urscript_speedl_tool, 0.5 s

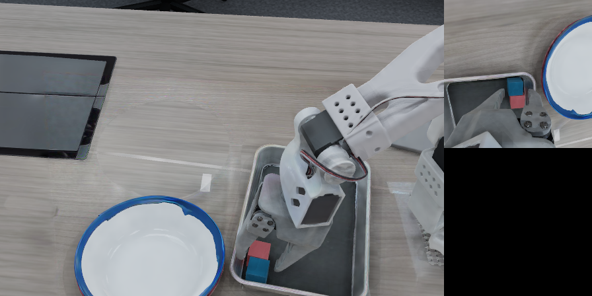R 36 450 302, -21 98 -6, -95 -19 24, 28. Camera 490, 0 71 71, 100 0 0

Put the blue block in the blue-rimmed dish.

speedl(in_tool([-0.003, -0.004, 0.032, 0.00, 0.00, 0.00]), a=5)
rq_move(255)
